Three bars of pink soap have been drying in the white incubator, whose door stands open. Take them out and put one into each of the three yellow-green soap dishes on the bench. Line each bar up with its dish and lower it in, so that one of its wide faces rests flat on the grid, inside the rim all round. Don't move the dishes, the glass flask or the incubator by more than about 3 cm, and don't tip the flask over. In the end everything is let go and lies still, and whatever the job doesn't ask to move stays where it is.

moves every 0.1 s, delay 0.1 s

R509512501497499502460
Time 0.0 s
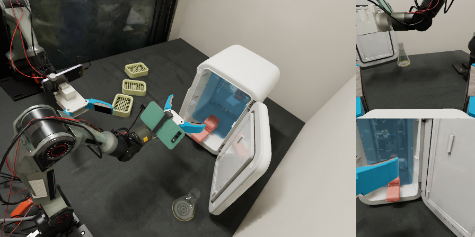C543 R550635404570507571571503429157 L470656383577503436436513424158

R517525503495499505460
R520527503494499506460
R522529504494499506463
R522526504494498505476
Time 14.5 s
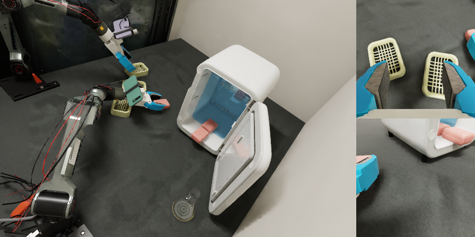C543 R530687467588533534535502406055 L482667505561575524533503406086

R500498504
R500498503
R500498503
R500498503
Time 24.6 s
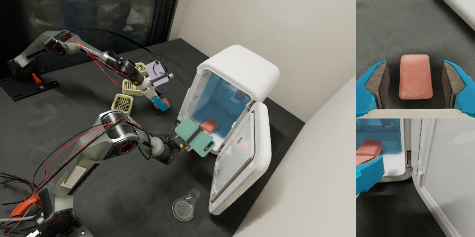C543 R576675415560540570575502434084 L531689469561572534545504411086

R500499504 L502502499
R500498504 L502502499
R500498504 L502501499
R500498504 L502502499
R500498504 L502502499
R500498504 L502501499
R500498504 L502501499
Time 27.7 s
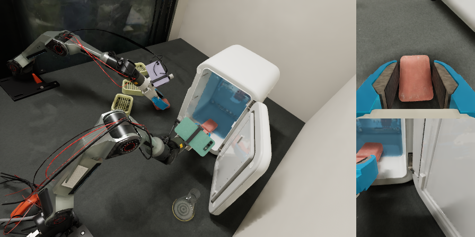C543 R576674417560538570576502435051 L532690469562571533544503410054

R499502498500500501491 L498500500500499501488
R499502498500500501491 L498500500500499501488
R499502498 L498500500
R499502498 L498500500
R495488494 L498489500
R491473490 L497478500
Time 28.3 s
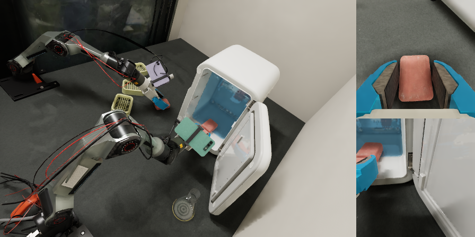C543 R576674417560538570576502434051 L532689469561572533544504410054

R482474480 L496472501500501500490
R476477474 L496468502
R472484470 L497466504
R467490479501502499490 L493468510499503498490
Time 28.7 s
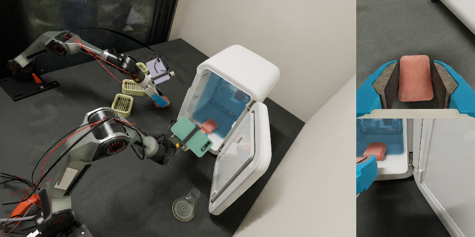C543 R570670410559540570575503434051 L531686470560573534544505410054

R462490489502504498490 L490470515499504498490
R462488495502505496490 L488474517499505497490
R461488505502506496490 L487479520500507497490
R462489509502506496490 L486481520500508497490
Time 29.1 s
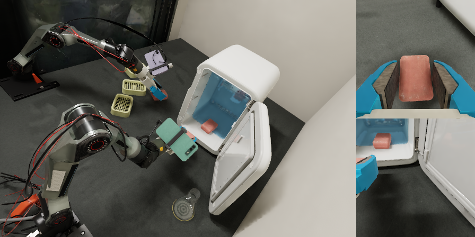C543 R557671404562542566572503431051 L526680476560573532541505409054

R471489509503506497490 L489482516499507497490
R471490510503507497490 L485481516499508496490
R470491511503508497490 L481480516499510496490
R476490508502507497490 L484481512499509496490
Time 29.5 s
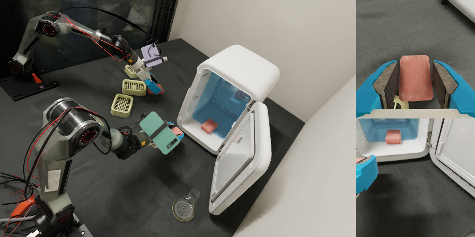C543 R544672408566542563568502427051 L519678484561574527535505406054

R475492510502507497490 L481482510500509496490
R473492514502508497490 L476483508500509495490
R478492513502507497490 L480484504500508495490
R480496519501508498490 L481485502500508495490
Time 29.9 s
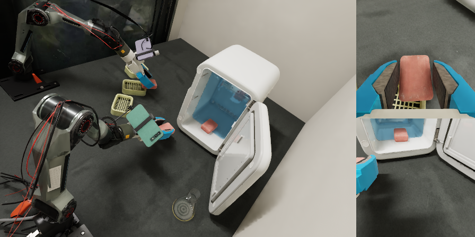C543 R534672413570541558563502422051 L510677489563574521527505404054

R481497526501509498490 L480486500499508495490
R481497529501509498490 L478486500500508496490
R485497534501509498490 L477487498500508496490
R491497537501509498490 L476487497500508495490
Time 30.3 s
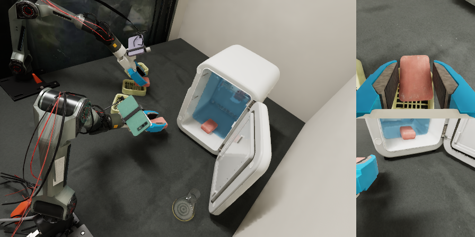C543 R526674422575540552556502417051 L501677491565575515519504402054

R497496537501509498490 L477487497500507495490
R501496538500508498490 L488487497500505495490
R503497540500507499490 L499486498500502495490
R503497535500506499490 L505485499500501495490
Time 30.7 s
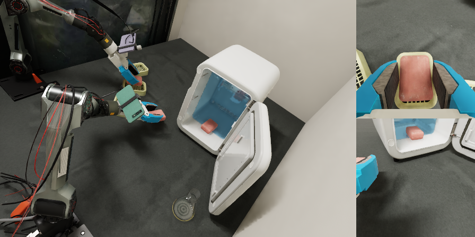C543 R525675435580540545548502412051 L492677490566575510511504401054

R502504528500505499490 L506486499500500495490
R501510521500503498490 L506486500499500495490
R500512517500502498490 L506486499499500495490
R500509513 L506486499500500495490
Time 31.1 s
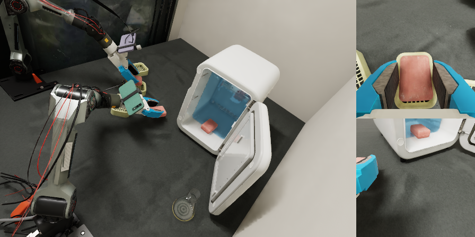C543 R526679444582540541543502410051 L493676490566574510511503401054

R499505509 L506487499500499495490
R498502506 L506487499500499495490
R498501505 L505487500500500496490
R498500505 L505486501500500496490
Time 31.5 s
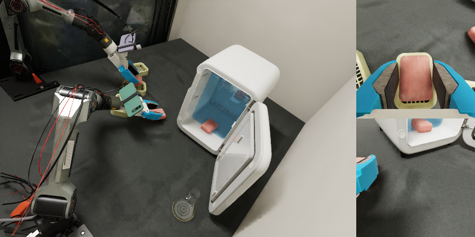C543 R526684446583540539542500409051 L493677490566574510512503401054

R497500506 L505487500501500496490
R497499507 L505487499500500496490
R497499507 L505486499500500496490
R497499507 L505486500501500496490
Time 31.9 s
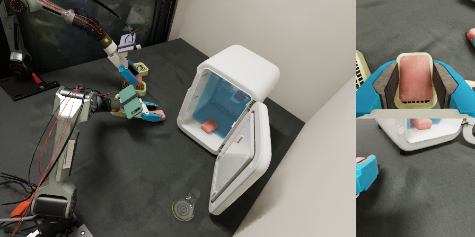C543 R527686445583540538542501409051 L493677490566574510512503401054

R497499506 L505487499500500496490
R496498506 L505486499500500496490
R496498506 L505486500501500496490
R496499506 L505487499500500496490
R496499505 L505487500500500496490
R496498506 L505486500500500496490
R496498506 L505486499500500496490
R496499506 L506486499500500496490
R496499505 L506487499500500496490
R496499505 L505487499500500496490
R496499505 L505486499500500496490
R496499506 L505487499500500496490
R496499506 L506487499500500496490
R496499505 L505487499500500496490
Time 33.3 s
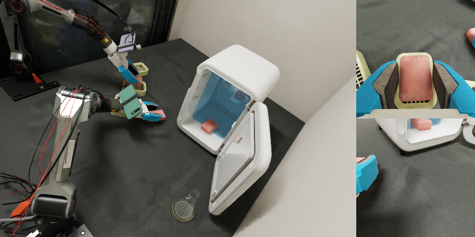C543 R527686446584539539542501409051 L493677490566574510512503401054

R496498505 L505486499500500496490
R496499505 L505487499500500496490
R496499505 L505486499500500496490
R496499505 L505487499500500496490
R496499505 L505487499500500496490
R496499505 L505486499500500496490
R497499504 L506486499500500496490
R498499503 L506487499500500496490
R499499502 L505486499500500496490
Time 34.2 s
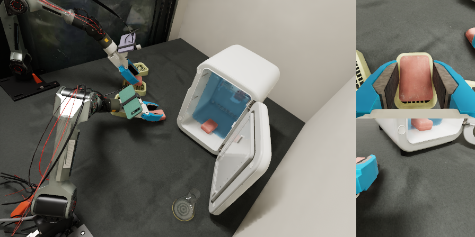C543 R527686446584538539542501409051 L493677490566574510512503401054

R499499502 L505486499500500496490
R499499502 L505487499500500496490
R498499502500500501535 L505496499500500496490
R498499502500500501535 L505505500501500496490
R496485498500500500523 L506507500501500496490
R494473492 L507505499500500496490
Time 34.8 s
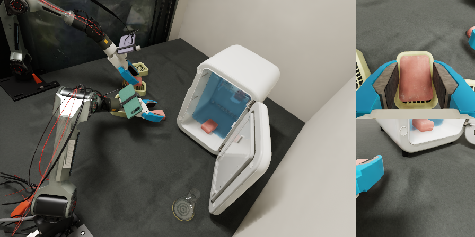C543 R526685447583538540542502409083 L492679490567574510512503401054

R494471490 L508500499500500496490
R504478479499498500500 L508498499500500496490
R515489468498496500500 L508498498500500496490
R519497466498495500500 L508498498500500497490
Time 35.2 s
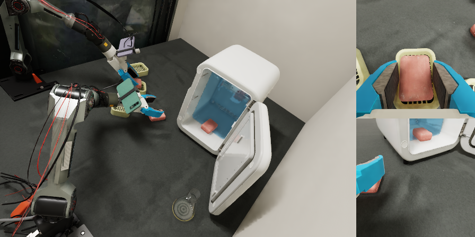C543 R525676444583537542544502410085 L493682491567573511512504401054

R523500466500495500500 L507499498499500497490
R523501467500494500500 L507500498499500497490
R522501467500493501500 L507500498500500497490
R523501467500493501500 L506498499500500497490
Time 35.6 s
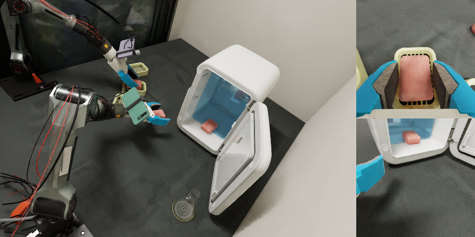C543 R532675432581536546549500413085 L493684491567574510512503401054

R524500466500493501500 L506496498500500497490
R523500467500493500500 L506494498500500497490
R525499467500493500500 L506494498500500497490
R527498468500493500500 L506494498500500497490
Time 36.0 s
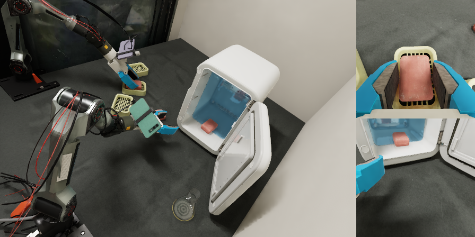C543 R541674422577536552556500417085 L493685491567573511512503401054

R524497472500493501500 L506494498500500497490
R526494475500493501500 L506494498500500497490
R527492478500493500500 L506494498500500497490
R525492481500494500500 L506493498500500497490
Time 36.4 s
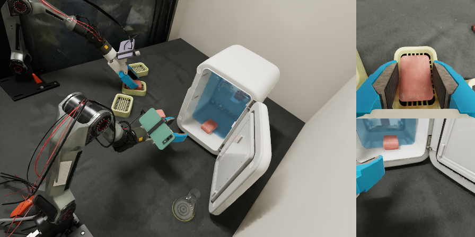C543 R550672413573535559562501422085 L493685491567573511512503401054

R521492486500495500500 L506494498500500497490
R518493491499496501500 L505495498
R516491494 L504495498
R515490495500498500500 L503496498
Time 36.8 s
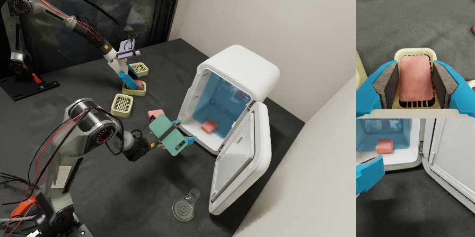C543 R557670410569535563567501426085 L494684491568573511512503401054

R513491495 L503496498
R512493495 L504496498
R511494495500500500500 L504495498
R511495494 L504495498
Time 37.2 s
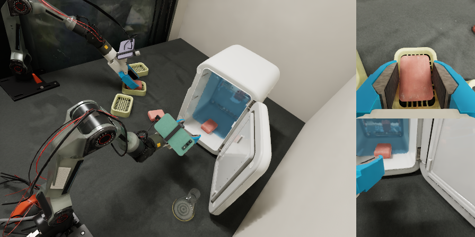C543 R561667410567534566569501428085 L493684491568573511512503401054

R511495494500500501500 L504495498
R510497494 L504495498
R508498494 L504495498
R505499494 L503495498
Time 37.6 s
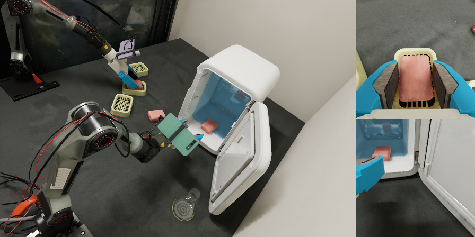C543 R563666410566534567570502429085 L494684491568573511512504401054

R504500494 L502496499
R504500494 L501497500
R504500494 L501498500
R504500494 L501498500
R504499495 L501497500
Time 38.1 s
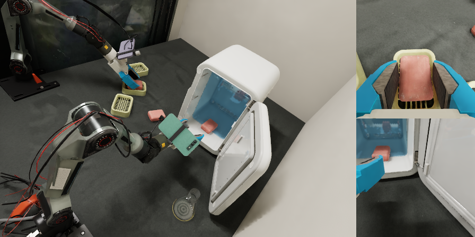C543 R563666409566534567570502429085 L494684490569572511512504401054

R503499497 L501498500
R502498498 L501498500
R501498499 L501498500
R501498499 L501498500
R501498499 L501498500
R502498499 L501498500
R501498499 L501498500
R501498499 L501498500
R501498499 L501498500
R501499499 L501498500
R501499499 L501498500
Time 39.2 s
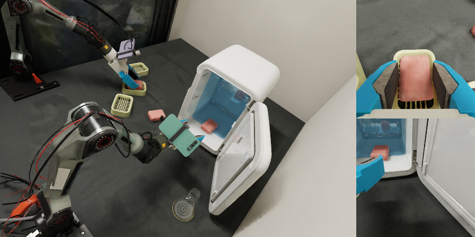C543 R564666409567535566570502429085 L494684490569572511512503401054

L501498500
hold
hold
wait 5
L500498500500500499514
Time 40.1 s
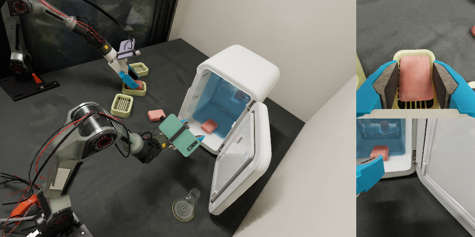C543 R564666408567534566570502428085 L494684490569572511512503401054

L500499500500500499513
L500499500500500500508
L498502500
L496504499
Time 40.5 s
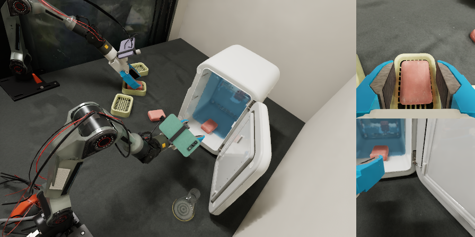C543 R564666408567534566570502428085 L496682491570570511513503401065

L495506499
L491489496500501503500
L487472492499501504500
L496475481499500506500
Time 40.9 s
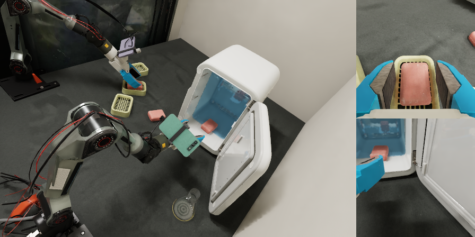C543 R564666408567534566570502428085 L496679490571570511513502401065

L506488471499500508500
L510503467498499510500
L511516468499498511500
L512521469500496511500
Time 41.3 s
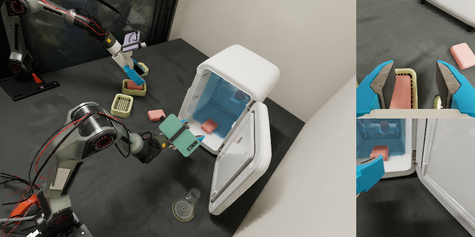C543 R564666408567534566570502428085 L501669480570571509512500401065

L513521471502495510500
L515518472502493508500
L515516473503491507500
L515516475503490506500
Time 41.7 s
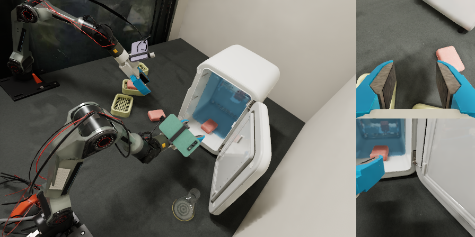C543 R564666408567534566570502428085 L509671467565575511516501401065

L515515475504489504500
L514515478504488502500
L512514481505488501500
L507513490504490501500
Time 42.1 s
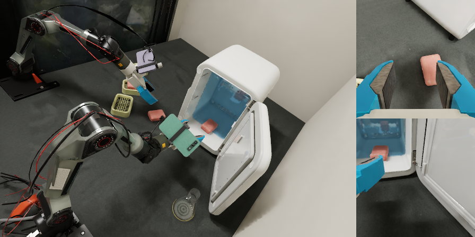C543 R564666408567534566570502428085 L517672455564574518526502403065

L505511495504490500500
L504510498504491500500
L503510501504491500500
L501510501504492500500
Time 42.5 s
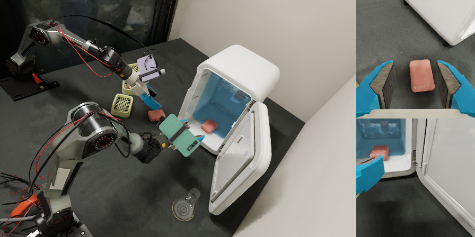C543 R564666408567534566570502428085 L522674449566571524533502406065

L500510503503493501500
L499509504503494501500
L498508505504494501500
L498508505504494501500
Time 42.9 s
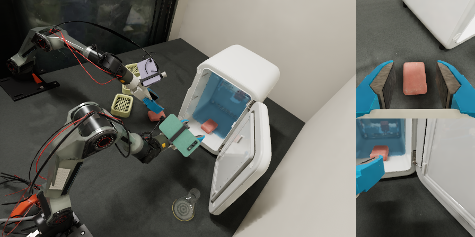C543 R564666408567534566570502428085 L524674445567570527537500407065

L498509505504494501500
L497509507504495502500
L495508509504496503500
L494508511504496503500
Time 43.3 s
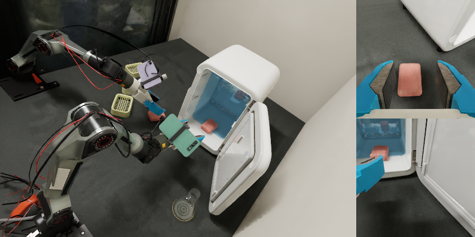C543 R564666408567534566570502428085 L525674443567568529540500408065

L493507512503497503500
L493508512503497503500
L493508512504497503500
L493508512504497503500
L493508511504497503500
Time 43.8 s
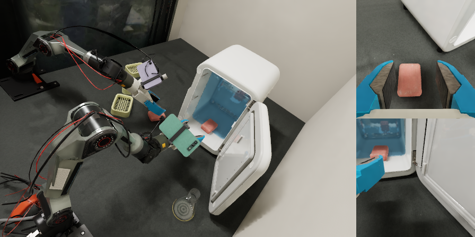C543 R564666408567534566570502428085 L525674443567568530541500409065

L493509511503498503500
L493509511503498503500
L493509511504498503500
L495506510503498503500
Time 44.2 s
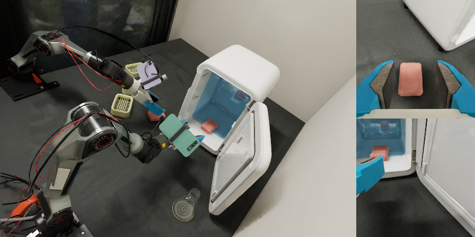C543 R564666408567534566570502428085 L525675444566568530541501409065

L495504510503498502500
L495504510503498502500
L495506510503497503500
L495505510503498503500
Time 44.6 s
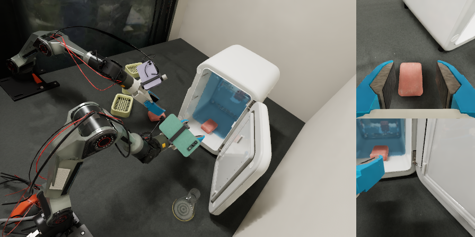C543 R564666408567534566570502428085 L525675444567568530541500409065

L494505510503498503500
L493508511503498503500
L493508511503498503500
L493508511503498503500
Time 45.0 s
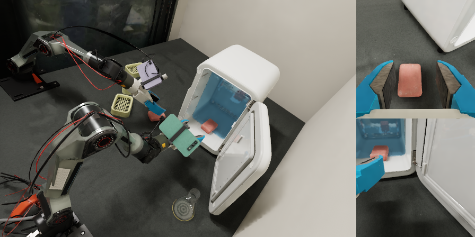C543 R564666408567534566570502428085 L525675444567568530541500409065

L494506510503498503500
L494505510503498503500
L495505510503498503500
L495505510503498502500
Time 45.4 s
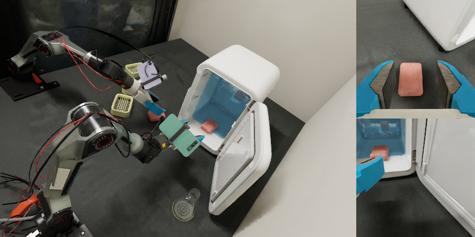C543 R564666408567534566570502428085 L525675444567568530541500409065

L494506510503498503500
L493508511503498503500
L494507510503498503500
R511500510 L495516512503498503529
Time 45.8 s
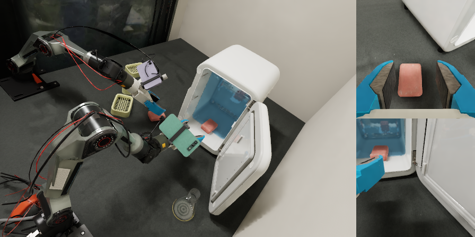C543 R564666408567534566570502428085 L525675444567568530541500409065

R522500521500499499500 L497523514503498503529
R529502528 L499530515503498503515
R529507531499498501500 L500529516503498502500
R528510531498497502500 L500528517503498502500
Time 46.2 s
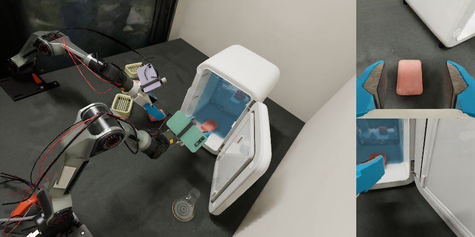C543 R572664414568532566569502428085 L525679443566569530541500409094

R526510532498497501500 L499529518503498502500
R524513530498497501500 L498528518504498503500
R521516526 L498526518504498503500
R516518522 L498523517504499503500
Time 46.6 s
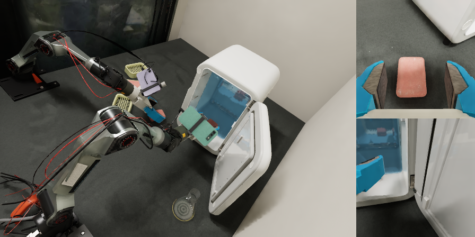C543 R583665424567532567571502429085 L526686445567568530541500409094

R511517519 L497520516503498502500
R507517515 L496516515503498502500
R504517512 L496513514503498502500
R502516510 L496510513504498503500
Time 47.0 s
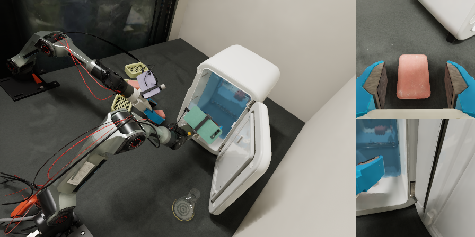C543 R587668429566533567571502429085 L527689446567568529540500409094

R502515509 L496509513504498503500
R501514508 L495508514504498503500
R501513508 L495508514503498503500
R501513508 L495507514503498502500
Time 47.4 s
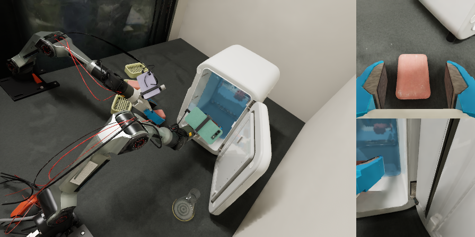C543 R589671431566534567571502430085 L527690446567568529540500409094

R500512507 L495507514504498502500
R499509505 L495507513504498503500
R498508504 L495506512503498502500
R497507503 L495506512503498502500
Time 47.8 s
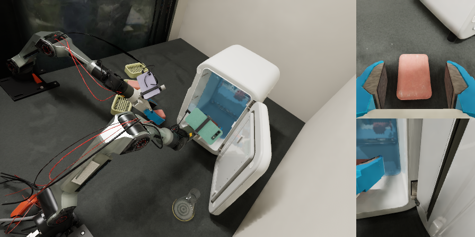C543 R590673432566534567571502430085 L527690446567568530540500408094

R497506503 L495506512503498502500
R497506503 L495506512503498503500
R497506503 L495506512503498503500
R497507503 L495506513504498502500
R497506503 L495507513503498502500
R498506502 L494507512503498503500
R498505502 L494507512503498503500
R498504502 L495507512503498503500
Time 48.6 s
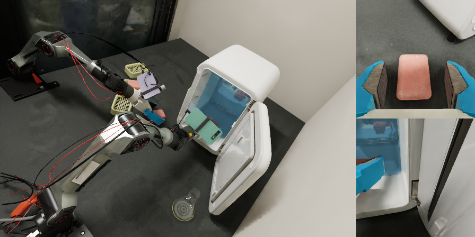C543 R590673432565534568571502430085 L527690446567568529540500408094

R498504502 L495506512503498502500
R498505502 L495506512503498502500
R498505502 L495507512503498503500
R498505502 L495507512503498503500
R498504502 L495506513503498503500
R498505502 L495506513503498502500
R498504502 L495507512503498502500
R499503501 L494507512503498503500
R499502501 L494506512503498503500
R499502501 L495507512503498503500
R499502501 L495506513503498502500
R499502501 L494506513503498502500
R499502501 L494507512503498503500
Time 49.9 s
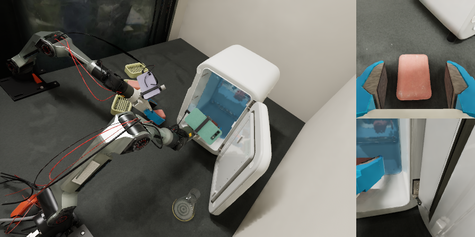C543 R589674433565534568571502430085 L527690446567568529540500408094

R499502501 L495506513503498503500
L495505513503498502500
L495505513503497502500
L495505512503497502500
